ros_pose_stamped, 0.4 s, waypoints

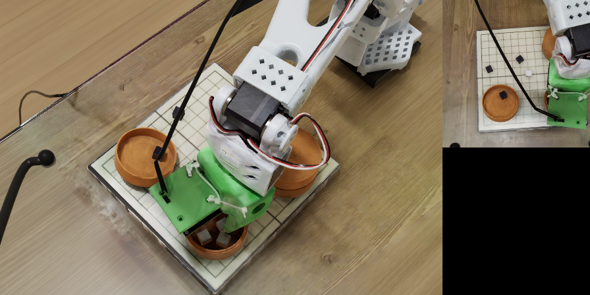R 264 55 44, 19 4 -98, 14 99 7, 16. Camera 396 202 567, -30 -34 -89, -75 66 0
pose: {position: {x: 0.2644, y: 0.0548, z: 0.0441}, orientation: {x: 0.073, y: 0.993, z: 0.027, w: 0.094}}
gripper: {position: 0.0161}

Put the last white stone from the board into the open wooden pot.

pose: {position: {x: 0.2644, y: 0.0548, z: 0.0691}, orientation: {x: 0.071, y: 0.993, z: 0.027, w: 0.094}}
gripper: {position: 0.0154}
